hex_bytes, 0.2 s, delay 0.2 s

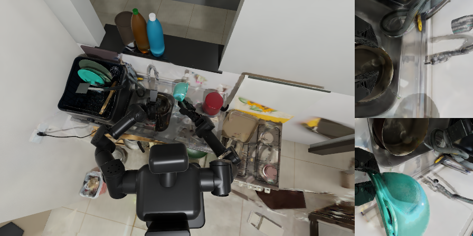R 13 1246 562, -47 42 77, 58 -51 63, 12. L -183 1206 556, -6 71 70, 99 15 -7, 44. Camera 1450, -1 95 32, 100 1 0

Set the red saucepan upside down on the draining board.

8247E47AB8598AB990FFF75F75889B8717C174D871
